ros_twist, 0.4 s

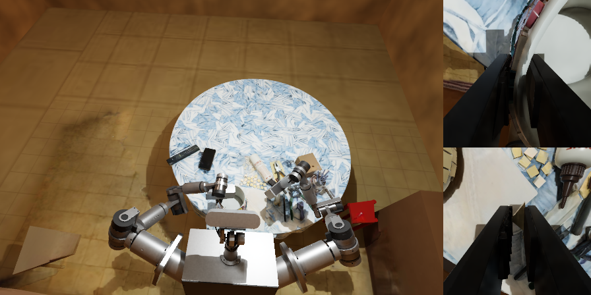R 331 -216 123, 12 17 -98, 66 -75 -5, 10. L 270 66 118, -2 7 -100, 14 -99 -7, 12. Camera -123 20 1351, 51 3 -86, 6 -100 -1

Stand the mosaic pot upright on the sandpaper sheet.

right_twist: {linear: {x: 0.000, y: 0.000, z: 0.000}, angular: {x: 0.00, y: 0.00, z: 0.00}}
right_gripper: {position: 0.006}
left_twist: {linear: {x: 0.004, y: 0.000, z: 0.026}, angular: {x: 0.00, y: -0.01, z: 0.00}}
left_gripper: {position: 0.034}
